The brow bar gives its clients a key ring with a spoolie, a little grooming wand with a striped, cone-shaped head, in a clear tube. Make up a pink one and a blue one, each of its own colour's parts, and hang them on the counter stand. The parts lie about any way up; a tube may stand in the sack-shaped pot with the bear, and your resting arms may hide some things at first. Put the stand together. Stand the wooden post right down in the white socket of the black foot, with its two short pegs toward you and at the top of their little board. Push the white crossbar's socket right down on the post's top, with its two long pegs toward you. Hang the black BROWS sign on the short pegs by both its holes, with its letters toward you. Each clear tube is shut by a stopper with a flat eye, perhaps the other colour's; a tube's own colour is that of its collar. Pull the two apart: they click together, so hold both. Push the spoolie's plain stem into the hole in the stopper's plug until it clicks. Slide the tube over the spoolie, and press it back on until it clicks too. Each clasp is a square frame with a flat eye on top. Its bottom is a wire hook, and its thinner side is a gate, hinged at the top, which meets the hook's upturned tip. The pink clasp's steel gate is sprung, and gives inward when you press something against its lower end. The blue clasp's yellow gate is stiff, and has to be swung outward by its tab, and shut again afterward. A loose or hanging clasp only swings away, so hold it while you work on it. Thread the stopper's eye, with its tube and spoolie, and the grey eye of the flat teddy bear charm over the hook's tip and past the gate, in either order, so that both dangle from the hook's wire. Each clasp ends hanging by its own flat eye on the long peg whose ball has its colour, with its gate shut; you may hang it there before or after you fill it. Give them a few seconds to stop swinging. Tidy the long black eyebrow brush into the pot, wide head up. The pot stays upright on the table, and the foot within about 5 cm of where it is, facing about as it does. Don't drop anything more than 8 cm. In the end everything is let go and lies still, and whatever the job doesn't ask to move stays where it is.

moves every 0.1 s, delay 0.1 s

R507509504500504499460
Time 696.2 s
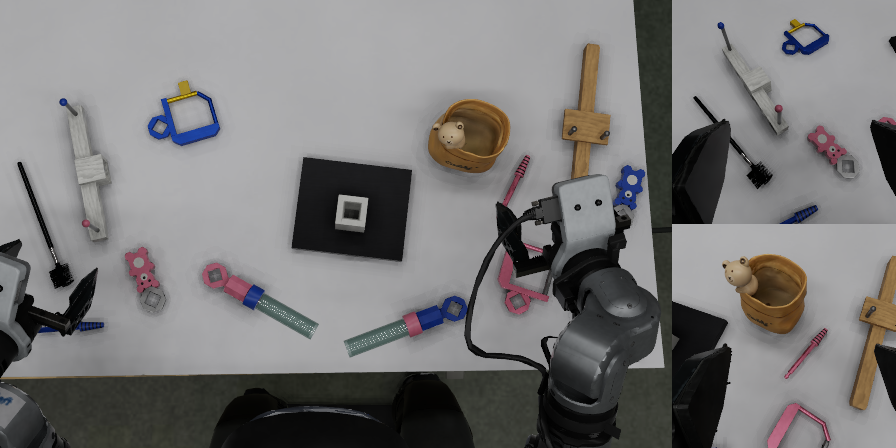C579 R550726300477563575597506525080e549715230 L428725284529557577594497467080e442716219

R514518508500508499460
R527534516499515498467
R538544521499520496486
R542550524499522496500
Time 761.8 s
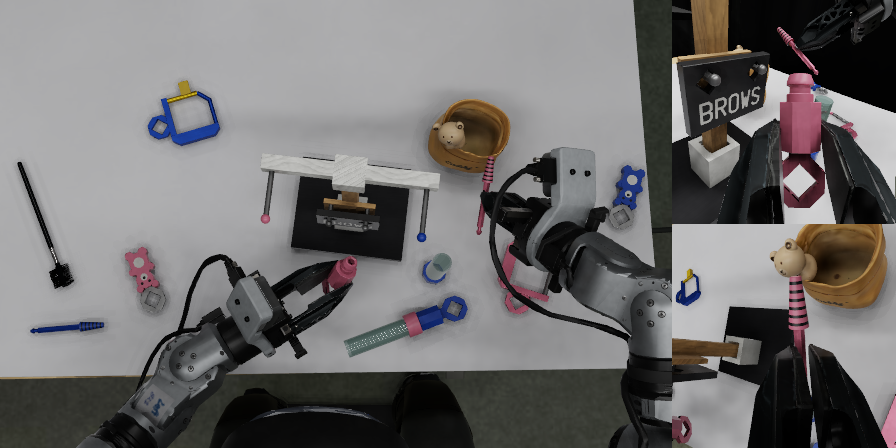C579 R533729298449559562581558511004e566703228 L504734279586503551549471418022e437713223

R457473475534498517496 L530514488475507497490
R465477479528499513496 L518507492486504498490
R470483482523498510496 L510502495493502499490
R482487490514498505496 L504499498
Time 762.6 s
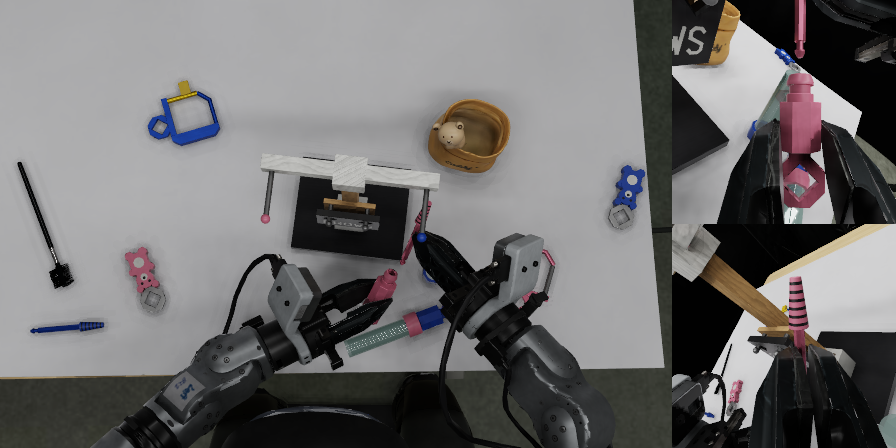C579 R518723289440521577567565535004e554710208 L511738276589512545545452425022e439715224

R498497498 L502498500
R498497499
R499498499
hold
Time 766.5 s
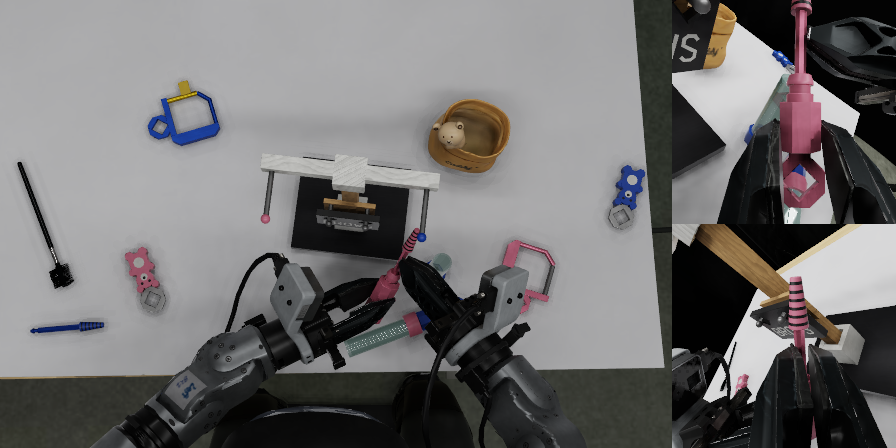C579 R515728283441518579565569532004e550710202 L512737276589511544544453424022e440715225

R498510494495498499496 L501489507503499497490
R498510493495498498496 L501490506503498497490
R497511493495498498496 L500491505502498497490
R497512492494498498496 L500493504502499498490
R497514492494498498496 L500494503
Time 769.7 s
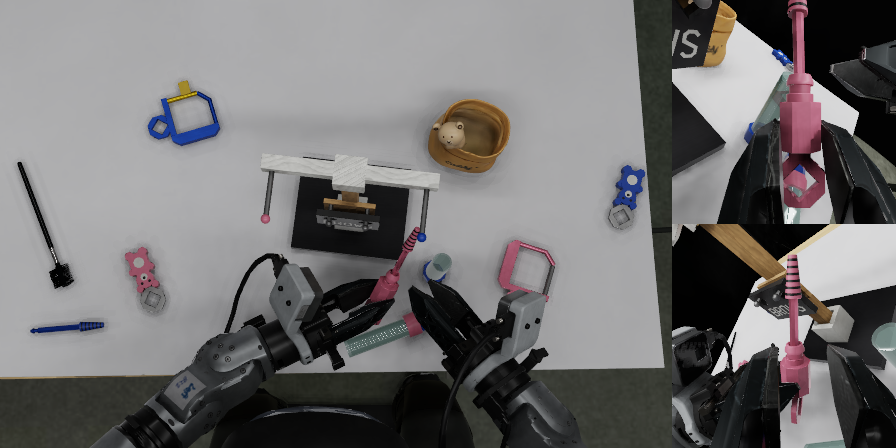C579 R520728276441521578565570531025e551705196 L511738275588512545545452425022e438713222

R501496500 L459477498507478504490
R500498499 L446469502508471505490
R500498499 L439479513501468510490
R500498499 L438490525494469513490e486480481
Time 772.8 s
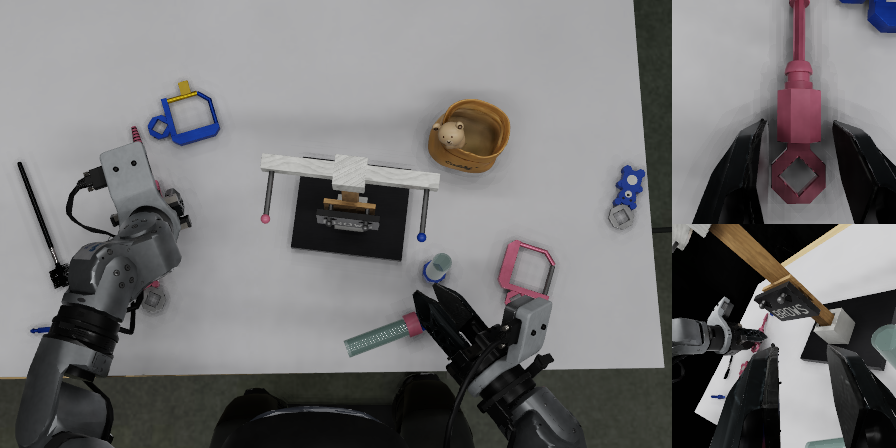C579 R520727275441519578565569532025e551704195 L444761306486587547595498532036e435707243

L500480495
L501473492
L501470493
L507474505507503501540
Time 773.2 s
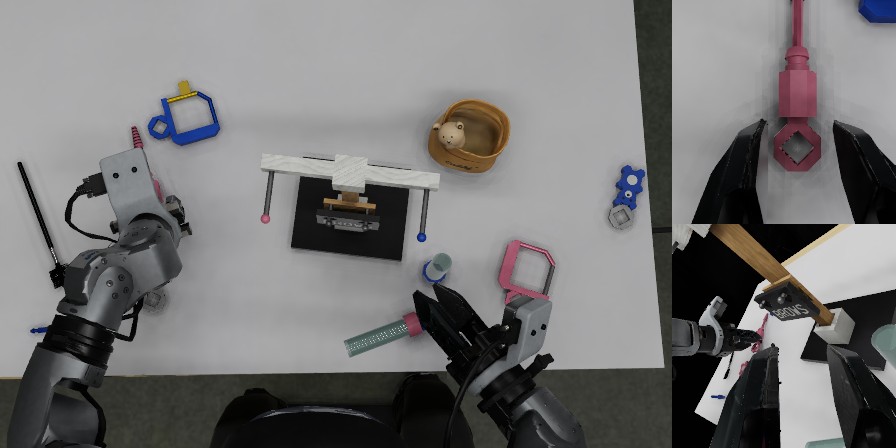C579 R520727275441519578565569532025e551704195 L445755302485587547595499532036e434707242

L514477517512507503540
L522488535514505504527
L530495549515502505508
L523504547509496504500
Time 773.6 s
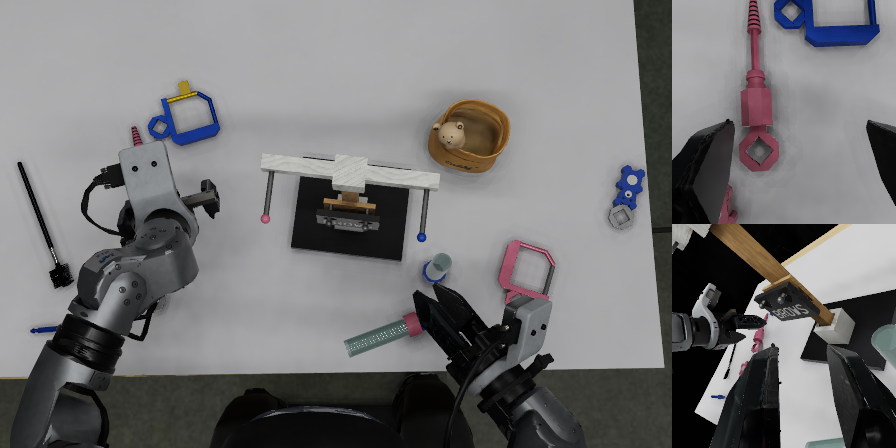C579 R520727275441519578565569532025e551704195 L456751311489580559597495524076e437707244

L509510536504493505500
L499508520501494504500
L495503510501496503500
L494497506501498502500
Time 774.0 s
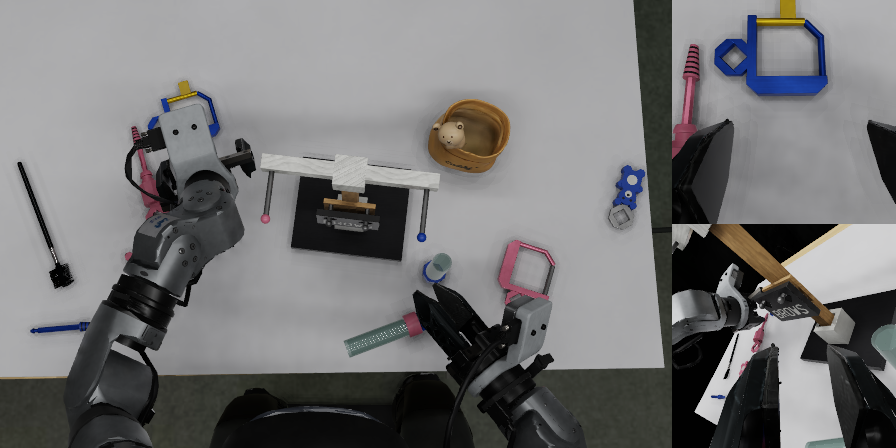C579 R520727275441519578565569532025e551704195 L458755319483578560596498529076e445708251

L497495506
L497494506
L498494505
L498495504
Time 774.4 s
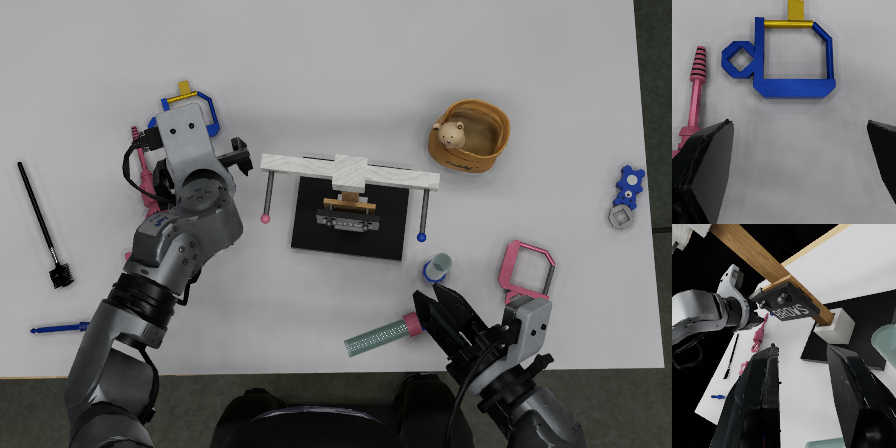C579 R520727275441519578565569532025e551704195 L458754319482578561595499530076e445708252

L498497503
L498498502
hold
hold
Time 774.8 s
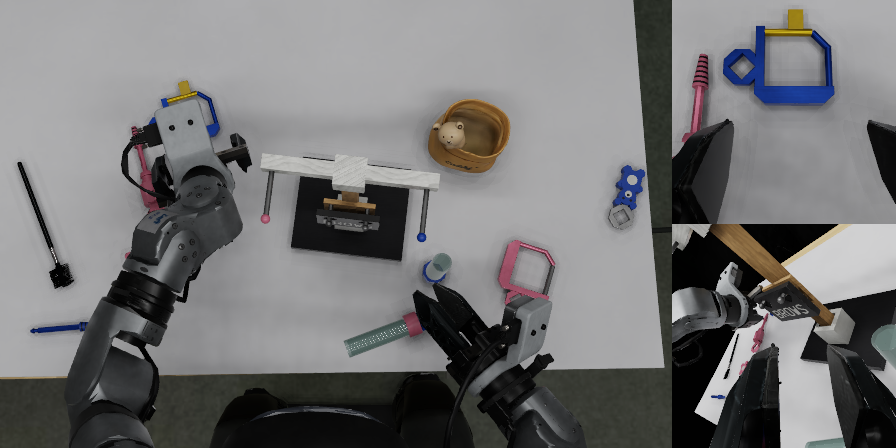C579 R520727275441519578565569532025e551704195 L458753320482577561595499530076e446708252

hold
L498505505
L497509509
L497513510
L498513507500500500500
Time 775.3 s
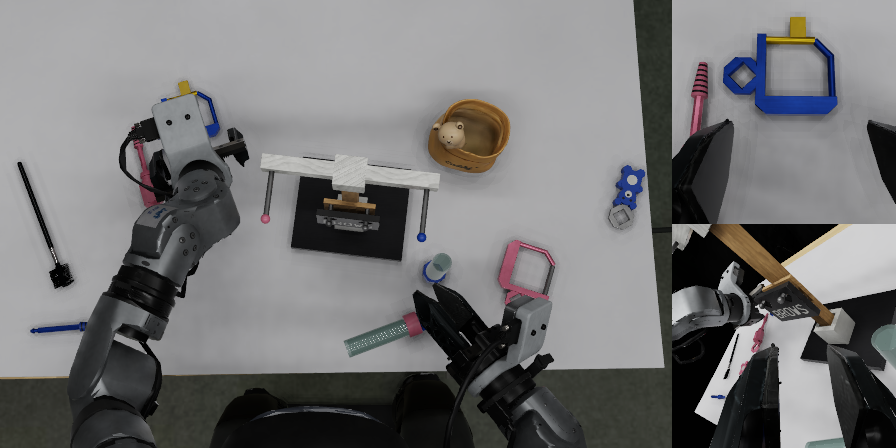C579 R520727275441519578565569532025e551704195 L457755323482577561595498531076e447707254

L498510504
L498507504
L500507504
L500507505
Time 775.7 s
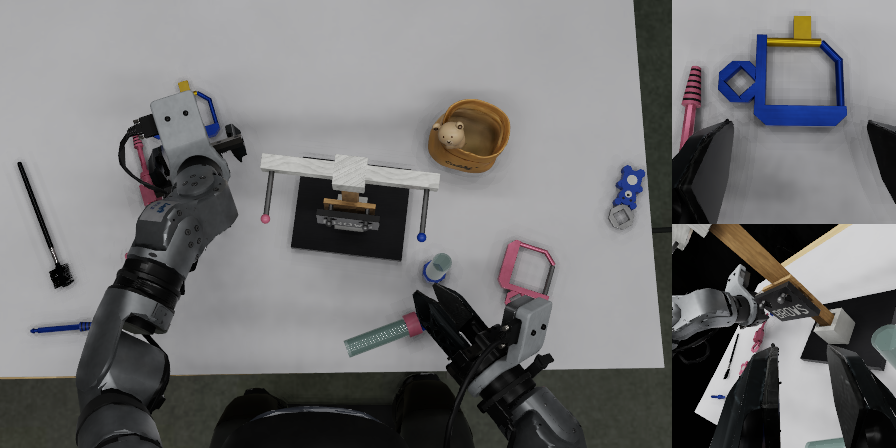C579 R520727275441519578565569532025e551704195 L456758325482577561595498531076e449706256

L500508504
L499507504
L500505502
L500503501
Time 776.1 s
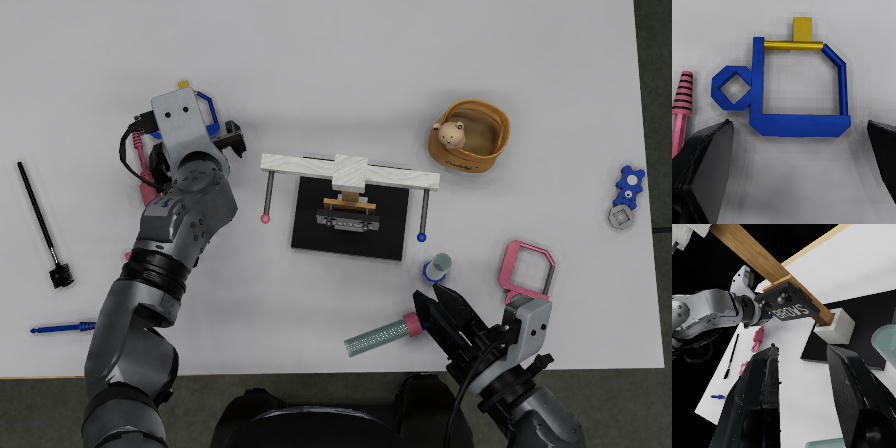C579 R520727275441519578565569532025e551704195 L455760326481577561595498532076e450706257

L502501500501501501460
L502500501501501501460
L502500501501501501460
L503501499500501500460
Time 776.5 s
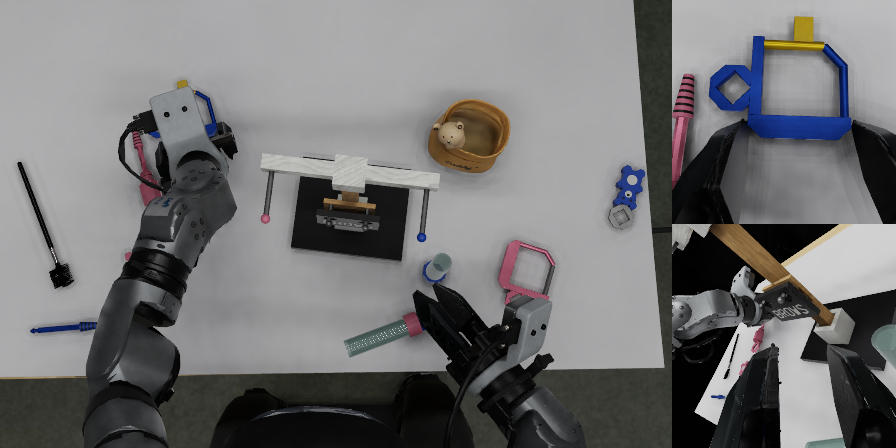C579 R520727275441519578565569532025e551704195 L455760326481576562595498531058e451706257

L501500500500501500460
L501500500500501500460
hold
hold
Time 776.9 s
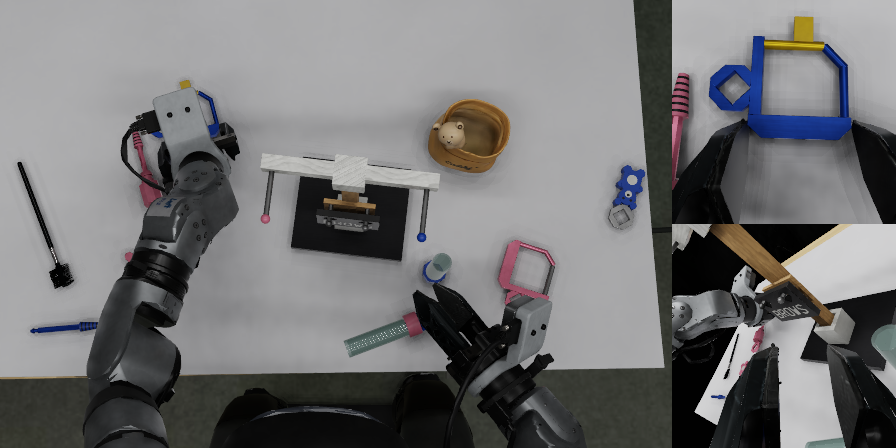C579 R520727275441519578565569532025e551704194 L456760326482576562595498530058e450706257

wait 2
R499499492505497500500 L500484500
R497498485511495501500 L500468500
R497497479520493504500 L498466498505504499490
R498496477526491508500 L499475495509509499490
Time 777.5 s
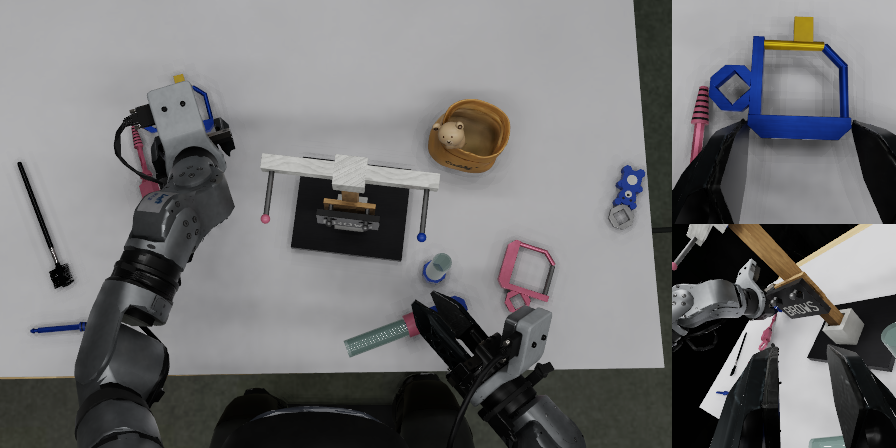C579 R519725271437508577561567543025e549704194 L455753326482575563596499529058e445705254

R500495478529490511500 L495475491517516500490
R502495480529489513500 L495469491524522499490
R503496485524491512500 L495462491528525500490
R506499489517494510500 L499460492529526500490
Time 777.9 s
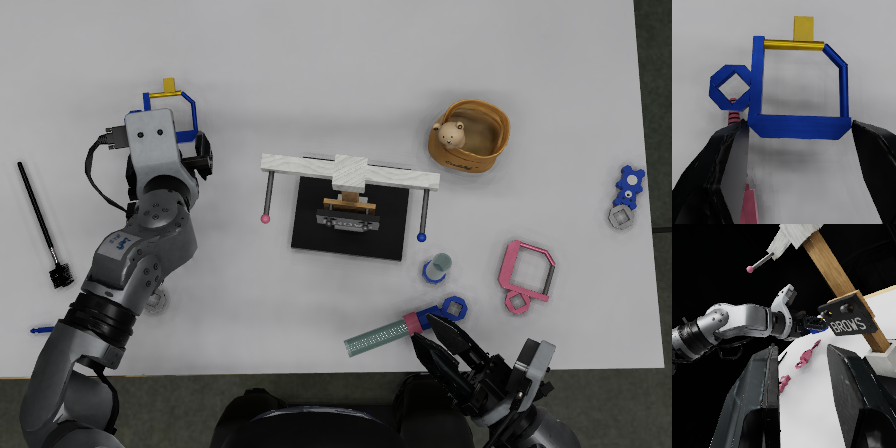C579 R519722265429469563542553573025e545708197 L451745320500558582600497502058e433705242

R505501493509498505500 L504461489529527501490
R504502497503500502500 L506464485528527503490
R502501500 L515466480527527506490
R502501501 L520469477526527509490e494499474
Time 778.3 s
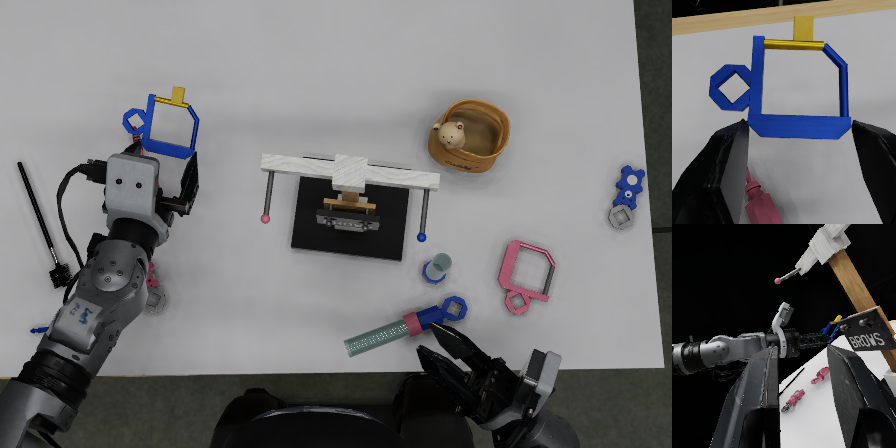C579 R519722263429463560539550577025e545710199 L453737314524536590596503473058e426703232

R502501501 L531475471525527512490e498501478
R502502501e509498502 L535479468524526514490
R501502500e510498502 L542481465523527515490
L545487460521527516490
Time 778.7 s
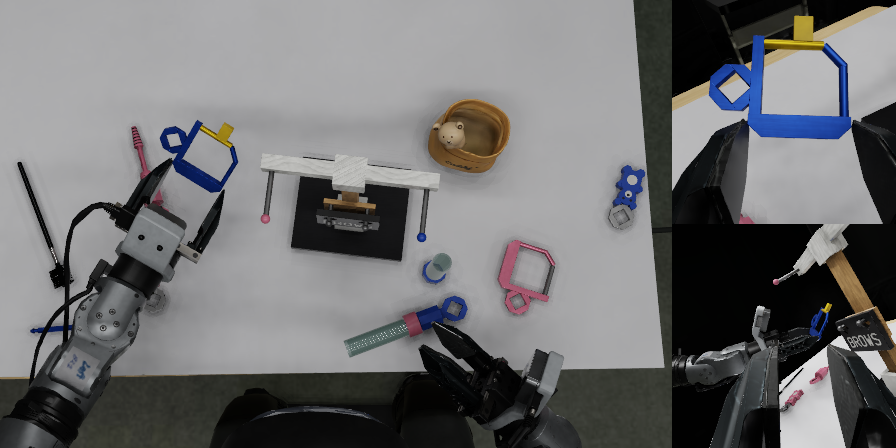C579 R520723263429464561540550576025e545710199 L465730303550517585581527447058e425702226

L547490458520526517490
L547491457520526517490
L547492457520526517490
L547494457519526517490e502503494
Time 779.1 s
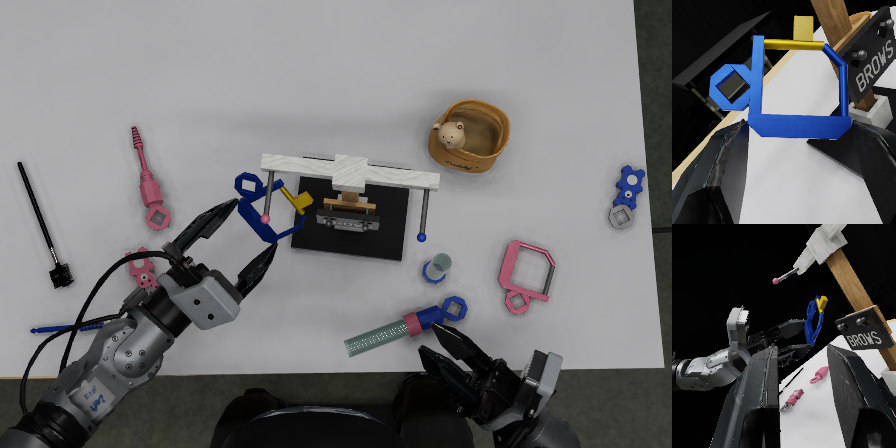C579 R520723263429464561540551576025e547709200 L482727289572511568553555435058e425701224

L547494456519525517490e503504495
Re508498502 L546494458519525517490
Re508498502 L537496465516520515490
L529498472512516511490
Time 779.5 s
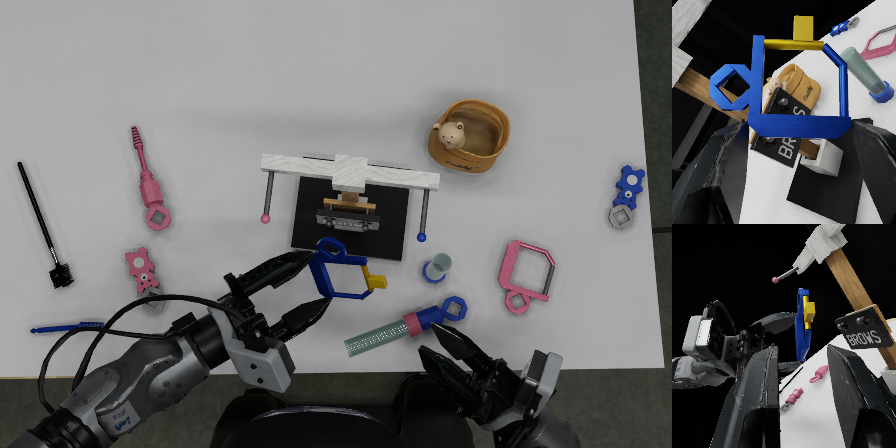C579 R520723263429464561540551576025e548709200 L499725274588515545517579441058e425702224

L516499483506508506490
L507499492502503502490
L502500497
hold
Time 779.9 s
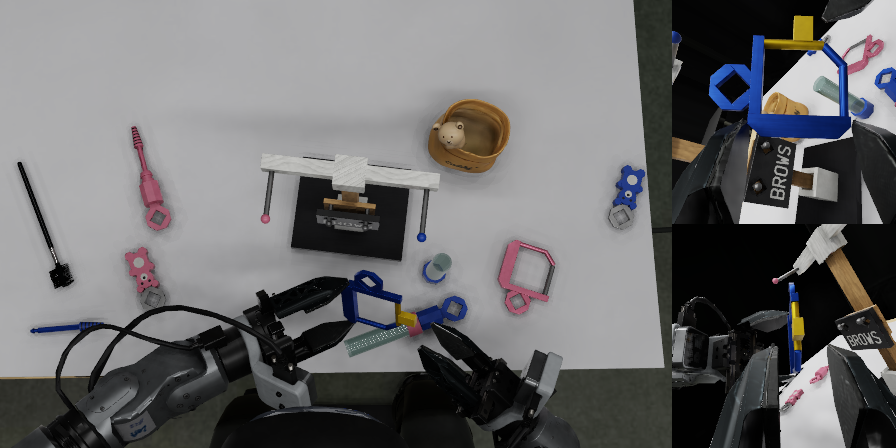C579 R520723263429464561540551576025e548709200 L502724272590517541510582444058e426703224

hold
hold
hold
hold
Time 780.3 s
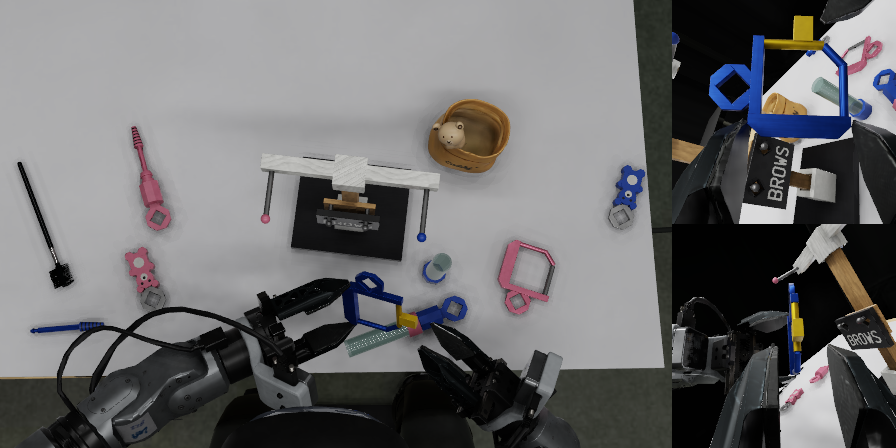C579 R520723263429464561540551576025e549709200 L502724271590517541511581443058e426703224

hold
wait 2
R496497503501500500500
R492496506
R490494507503500500500
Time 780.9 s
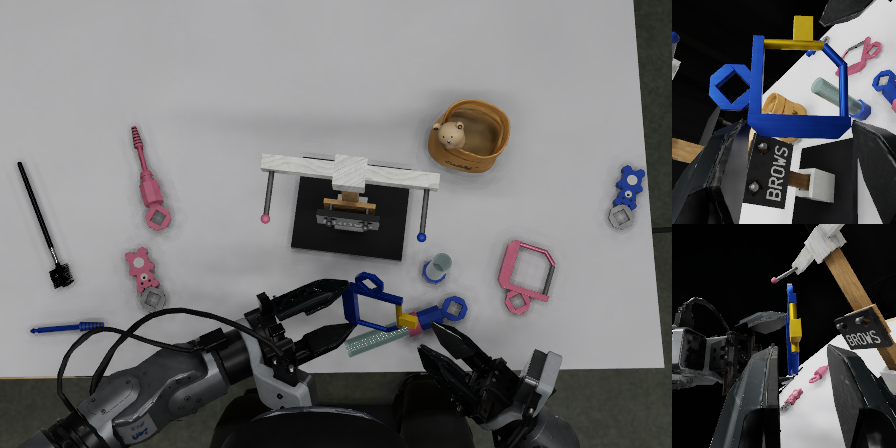C579 R519722264430464562540551576025e549709200 L502724271590517541511581443058e426703224

R490494505503499500500
R493496503
R493496503
R493496504
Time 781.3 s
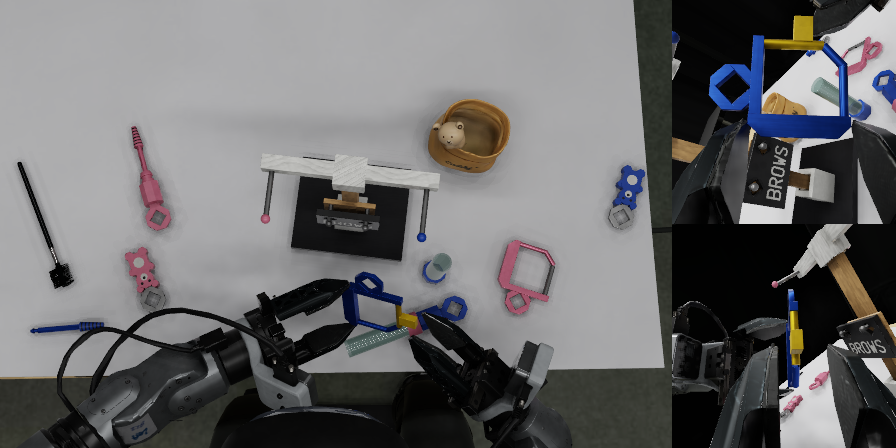C579 R517721266430463561540550577025e548710201 L502724271590517541511581443058e426703224

R491495504
R492496504
R494496502
R496497501
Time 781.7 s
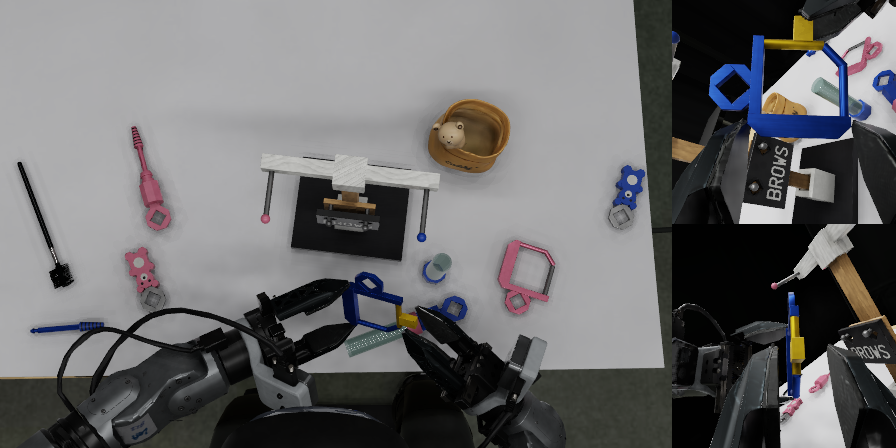C579 R516720267430463561541549577025e548710202 L502724271590517541511581443058e426703224

R497498500501499500474
R497499499501499500474
R497499499501499500486
R498499500500500500494
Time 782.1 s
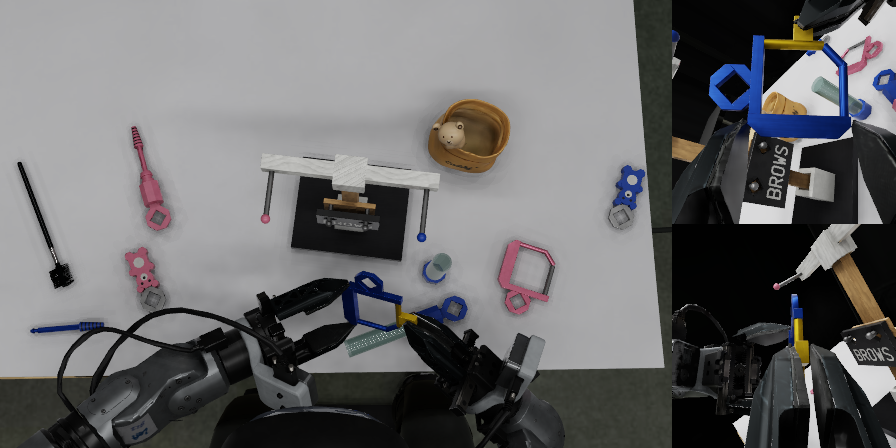C579 R515720267429462560540549578006e548710202 L502724271590517541511581443058e426703224

R498499500500500500494
R498499500500500500494
hold
hold
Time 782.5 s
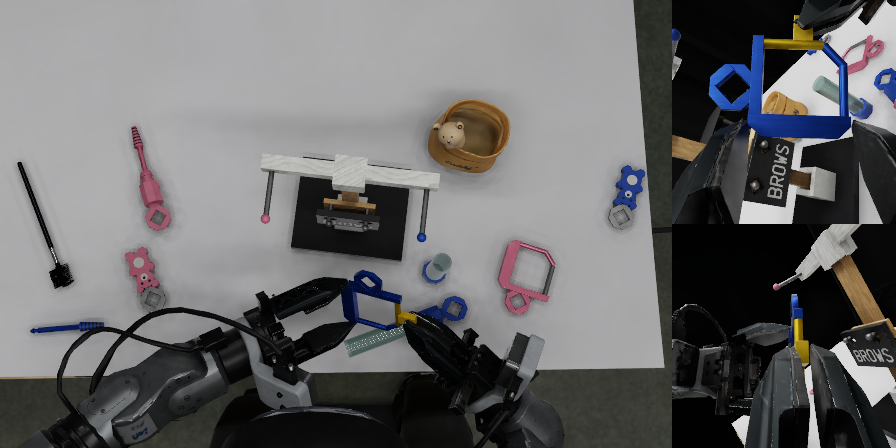C579 R515720268429463560540548578006e548710202 L502724272589517542511581443058e426703224

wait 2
R501499500497496495494
R502498500493492489494
R502497500491490485494
R502497500491490484494
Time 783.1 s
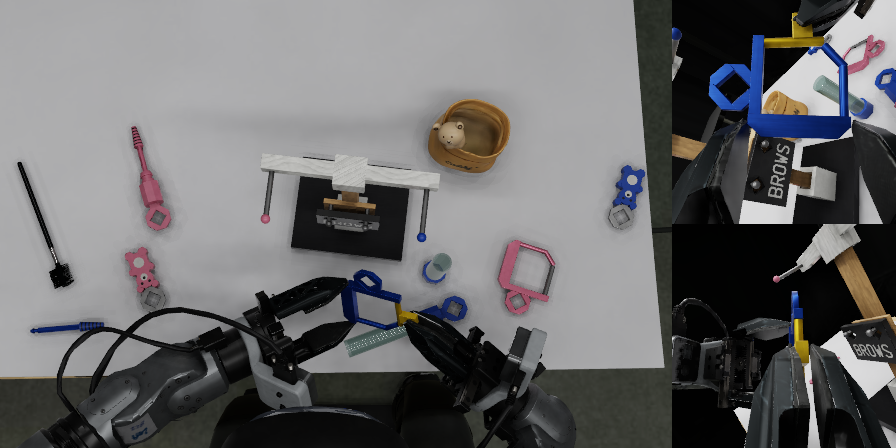C579 R516719268422474557540549578006e554707201 L502724272589517542512581443058e426703224

R502496501491490484494
R502496501491490484494
R502496500491490484494
R503496500491490485494 L501499499
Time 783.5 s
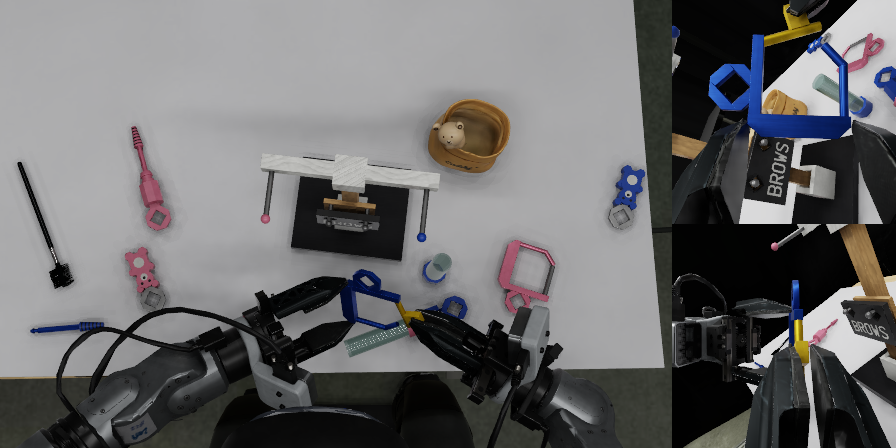C579 R517718268413497548541548578006e564700203 L501725272589517542511581442058e426703224

R503495501491490485494 L501499499
R503494501491490485494 L501498499
R503494502491490484494 L501497500
R502494502491491484494 L501497500
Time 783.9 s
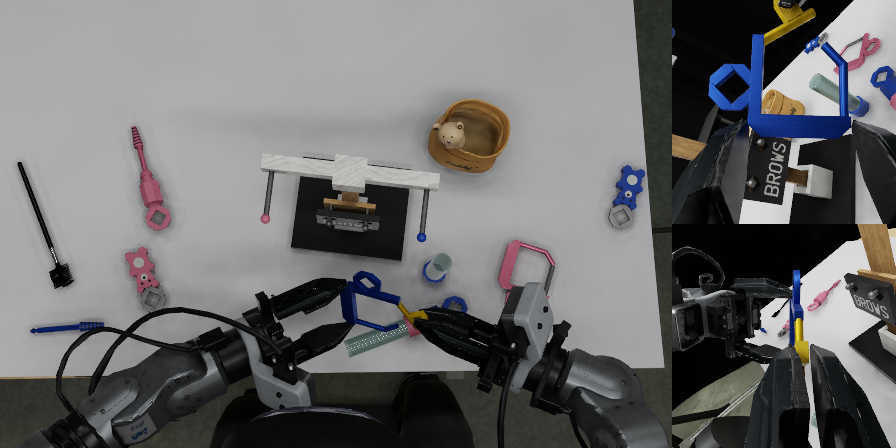C579 R517717268409519536541548577006e572693209 L501725272589518541510581442058e426703224

R502494502491491484494 L501497500
R502493503491491485494 L501497500
R503493503491491485494 L502497500
R503493503491491485494 L502497500
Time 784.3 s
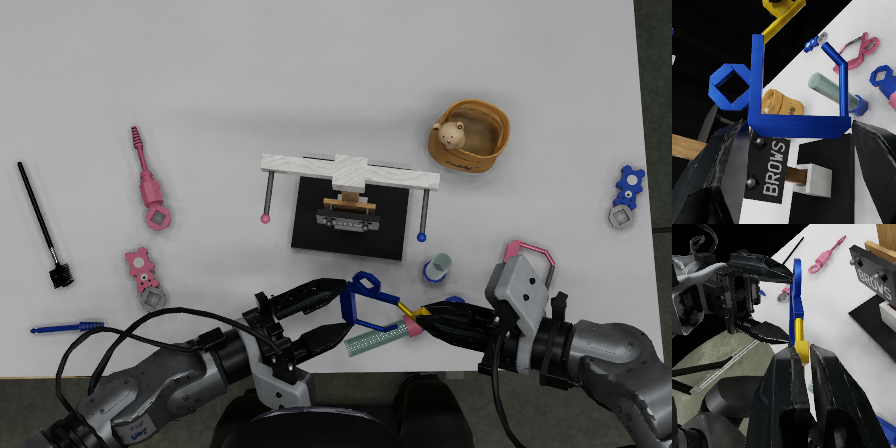C579 R518716268411540522541548577006e578686218 L501725272589519541510581442058e426703224

R502494502494495490494e504490519 L502496500
R502496501497498496494e501498508 L501497500
R501497501 L501497500
R501496502 L501496501
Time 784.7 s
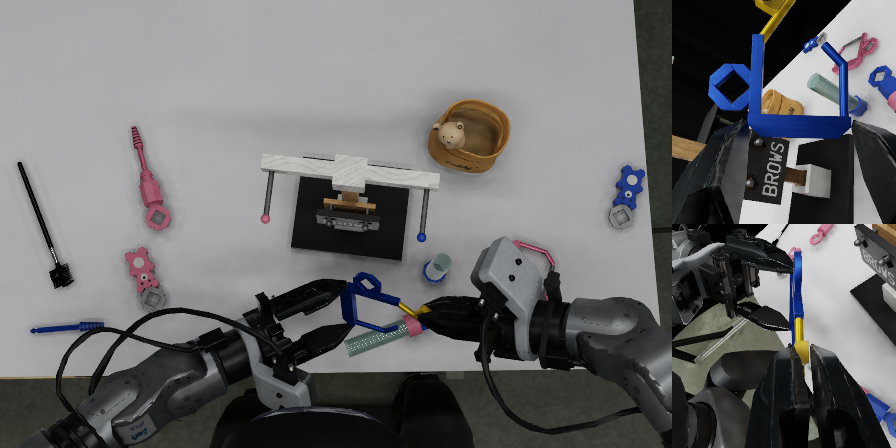C579 R518716268414549515541549577006e579683223 L501726271589519541510581442058e426703224

R501496502 L501496501
R501496502 L501497501
R501496502 L501497501
R501496502 L501497501
R501498501500500500514 L500498500
R501500500500500500512 L500500500500500500490
R501500501500500500509
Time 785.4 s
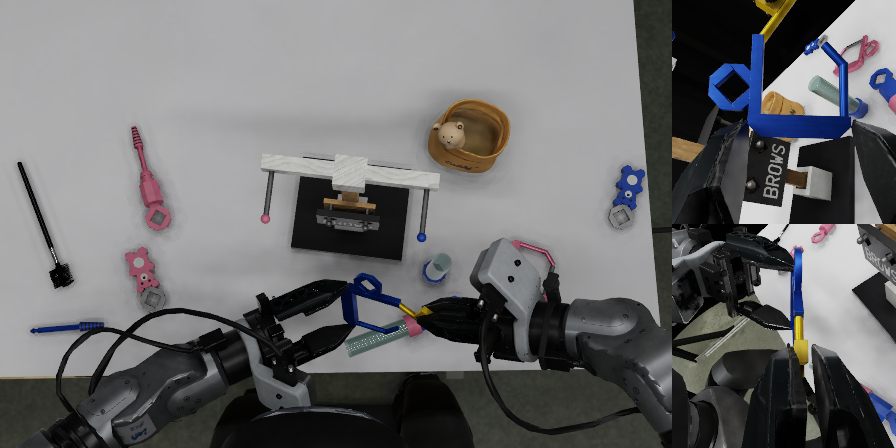C579 R517716267414549513540550577016e579683223 L502724270591515540512581443058e426703224

R503498505 L496507503499499503490
R510492505 L497506503499499503490
R517488504 L497506503499499503490
R523485506503502499500 L487513504494499506490
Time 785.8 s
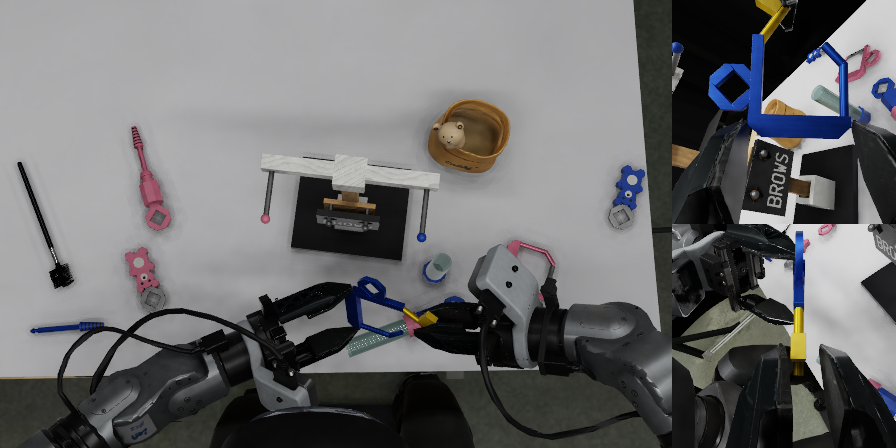C579 R519717265414550511540552575017e579682222 L503724270591515539511581443058e425702224

R523482508504502500500 L478519503488499509490
R516485509505502500500 L464527503480500514490
R510488510505502500500 L455530503474501517490
R505492510505501500500 L448534504471501519490
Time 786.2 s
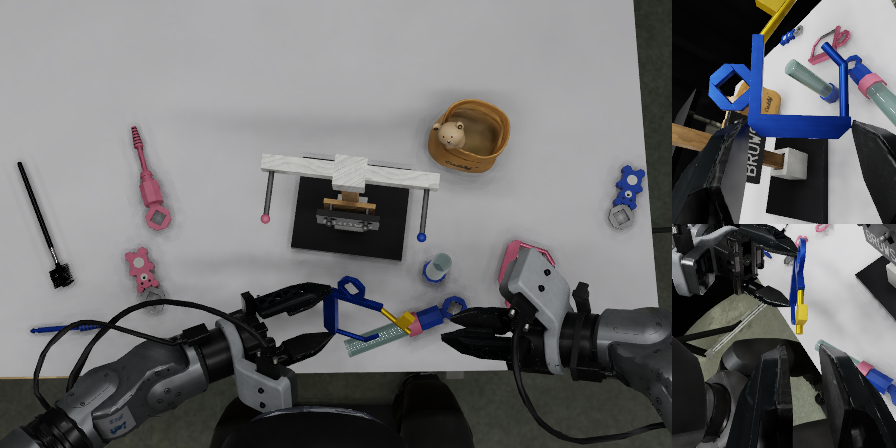C579 R524714265414549512540552576017e580678219 L493732270588536532498569428058e422697226

R504494509504501499500 L447533504470501519490
R504495508503501499500 L446534504469500519490
R504495508503501499500 L445536501469501520490
R503495507 L444537500468500520490
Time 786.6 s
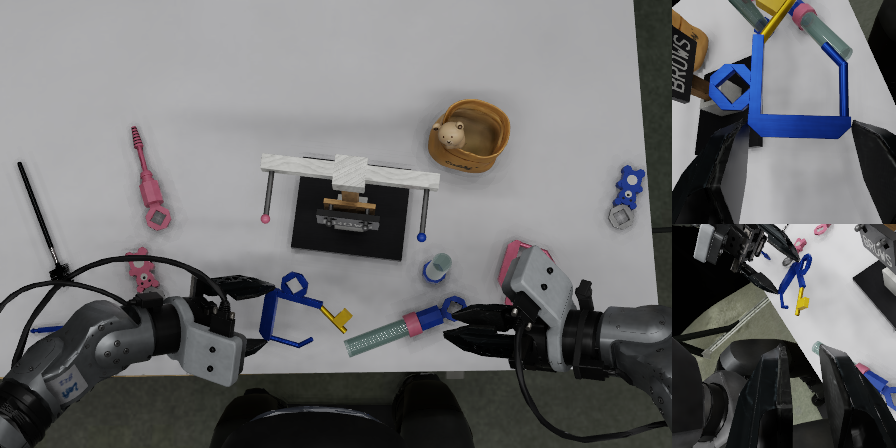C579 R525713266414550513541550576017e580678219 L476742270578562511482538409058e420691231

R502496505 L442536500469500521490
R501497502 L450530500473499518490
L457524500478499515490e509512514
L471524500487498509490
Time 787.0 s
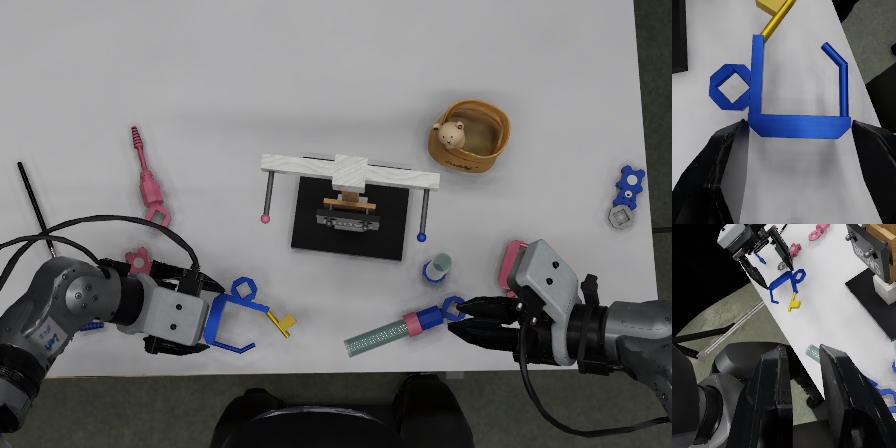C579 R525712267414549515541549577017e580678219 L462753269564575486474504403058e422694236

L482525503495497506490
L487520504499497504490
L489515504500497504490
L490508503500498503490
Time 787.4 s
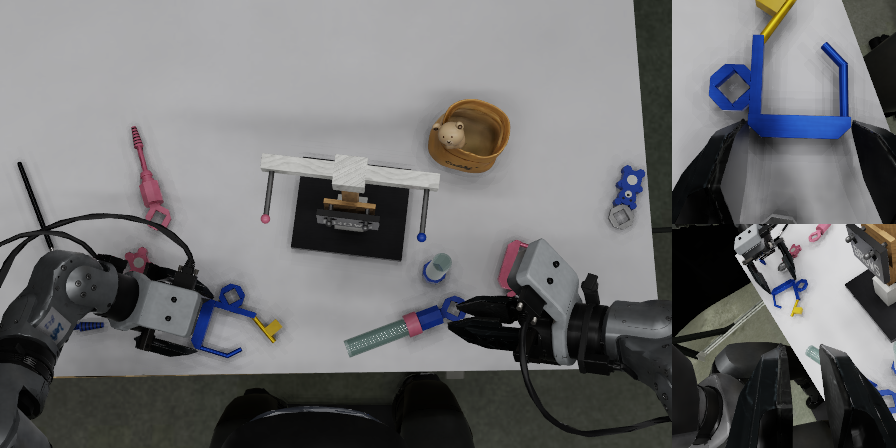C579 R525712267414549514541549577017e580677219 L460760269563576483475498403058e426699239

L491504504500498503490
L491503503499497503490
L491503503499497503490
L491503503499497503490
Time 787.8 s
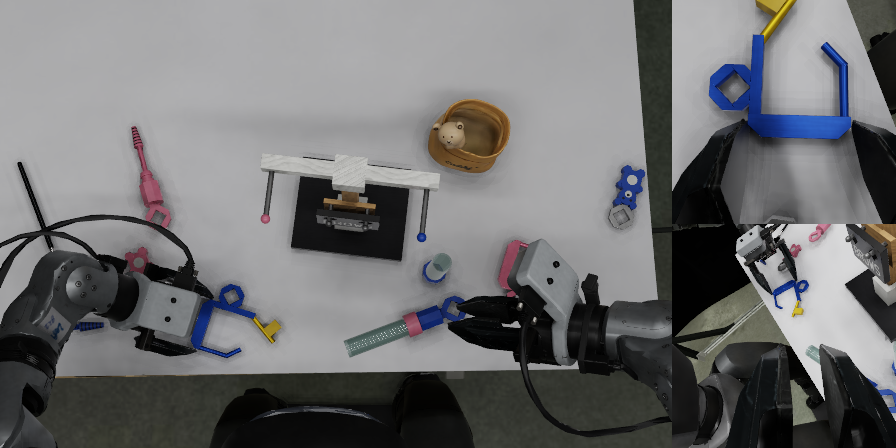C579 R525712267414549514541549577017e580677219 L460760269563576482474499404058e426699239

L491503503499497503490
L492502502499497503490
L493502502499497503490
L492502502499497503490
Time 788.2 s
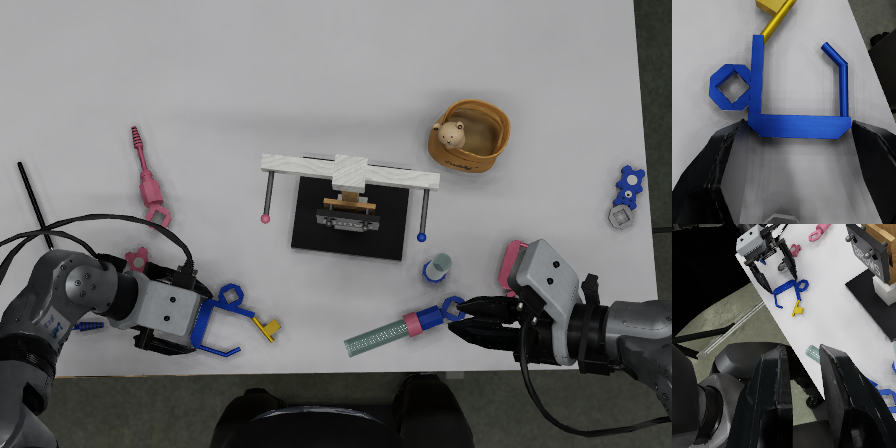C579 R525712267414549514541549577017e580677219 L460760269563576482474499404058e426699239

L496501501500499501516
L499500500500500500516
L499500500500500500514
L498499499
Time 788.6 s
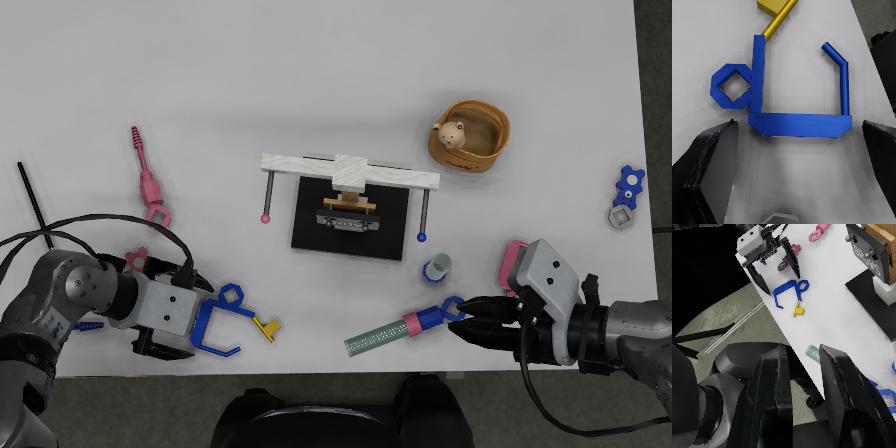C579 R525712267414549514541549577017e580677219 L460760269563576483474500404072e426699239

L492492501
L485485503
L481479505
L481477507
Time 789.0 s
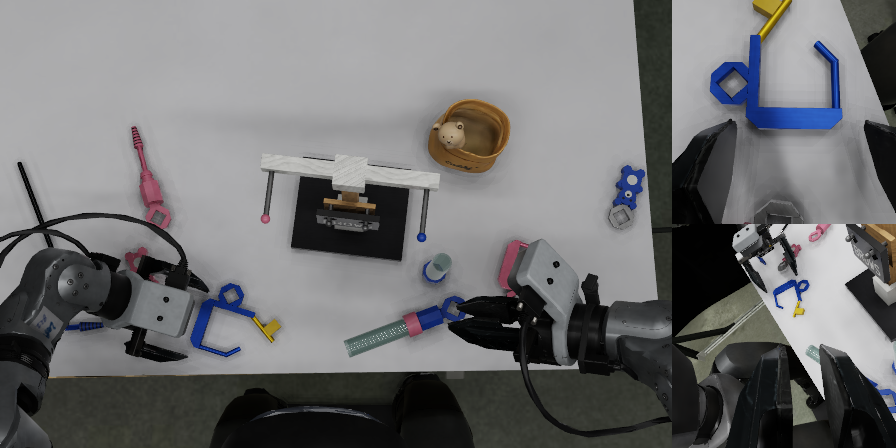C579 R525712267414549514541549577017e580677219 L456757269562576482473499404072e425697239

L497478509501495497466
L511479511502492495466
L530474514503486491479
L539469516504481489495
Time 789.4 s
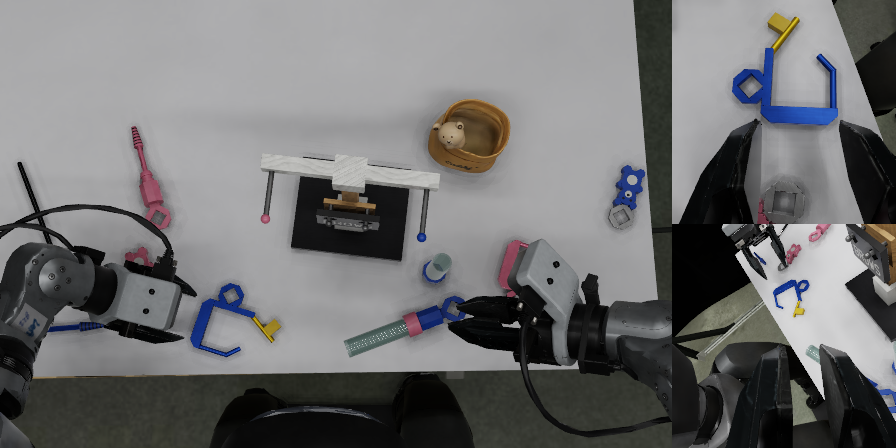C579 R525712267414549514541549577017e580677219 L459750271567573487479502402040e422694237

L548466516504478487500
L551466516504478487500
L553476509503478489500
L554486502502478491500e506517490
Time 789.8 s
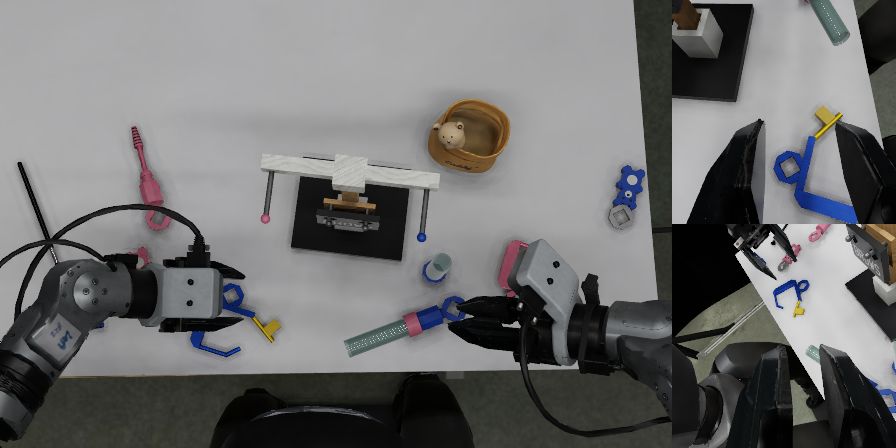C579 R525712267414549514541549577017e580677219 L478740275579561509505508400039e421694233

L550504490499480496500e512527489
L545515484498483500500
L536528478497487506500
L535535471495489507500
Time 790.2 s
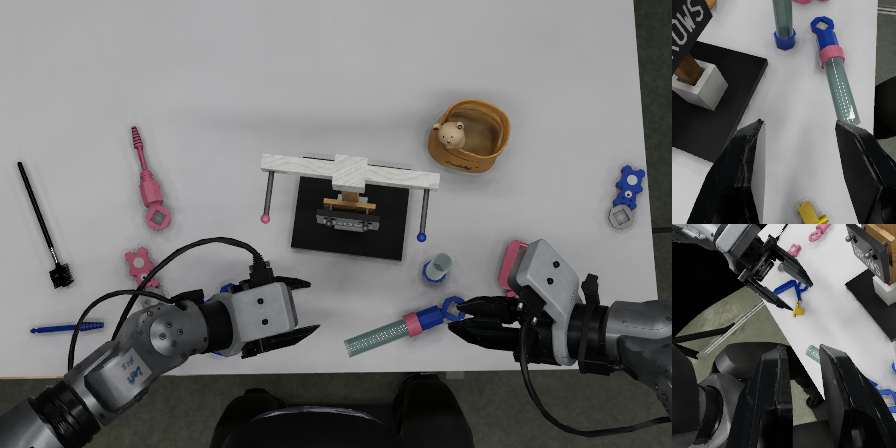C579 R525712267414549514541549577017e580677219 L496743271578558525527504404039e426702230

L526533473496492507500
L519527477496494506500
L508517486498497505500
L503510492498499503500
